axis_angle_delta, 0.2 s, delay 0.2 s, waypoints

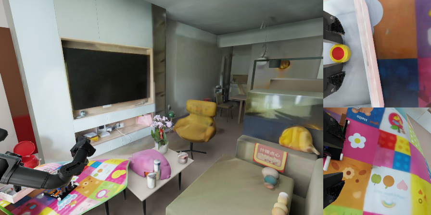R 515 -129 239, 35 38 -86, 27 -92 -29, 46. L 260 306 21, 0 1 -100, -100 3 0, 35. Camera -243 -1218 1021, 89 39 -24, 41 -91 0

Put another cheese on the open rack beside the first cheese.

right position: 0.1 -0.1 0.0; rotation: 0.73 -0.62 0.28 0.6; gripper: 4.7
left position: 0.0 0.0 4.0; rotation: -0.41 -0.11 -0.90 0.1; gripper: 0.0
